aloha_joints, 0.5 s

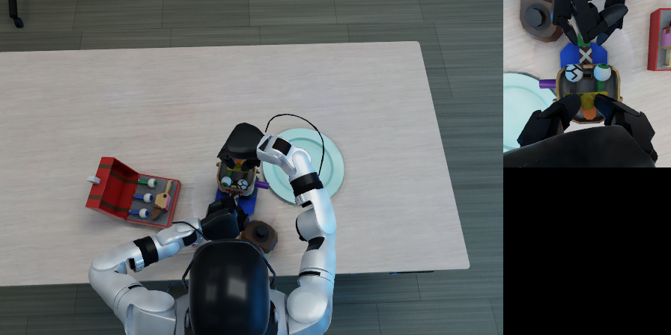R joints -78 -30 36 47 -27 -41 31, 351 -9 189, -14 10 -98, 21 97 7, 14, tips -8 73 128, -8 93 127, -47 40 57. L joints -46 48 -72 -9 100 12 27, 268 14 99, 77 -16 -61, -20 -98 0, 32, tips 4 63 123, 3 103 129, 45 46 56. Camera 28 -32 1064, 34 -1 -94, -1 -100 1
[-0.798, 0.830, -1.257, -0.150, 1.744, 0.208, 0.472, 0.34, 0.004, 0.063, 0.123, 0.003, 0.103, 0.129, 0.045, 0.046, 0.056, -1.353, -0.523, 0.626, 0.825, -0.474, -0.724, 0.539, 0.14, -0.008, 0.073, 0.128, -0.008, 0.093, 0.127, -0.047, 0.040, 0.057]

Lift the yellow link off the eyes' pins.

[-0.798, 0.830, -1.257, -0.150, 1.744, 0.208, 0.472, 0.40, 0.004, 0.064, 0.123, 0.003, 0.103, 0.129, 0.045, 0.046, 0.056, -1.073, -0.789, 0.489, 0.324, -0.352, -0.577, 0.629, 0.00, -0.008, 0.073, 0.128, -0.008, 0.093, 0.127, -0.047, 0.040, 0.057]
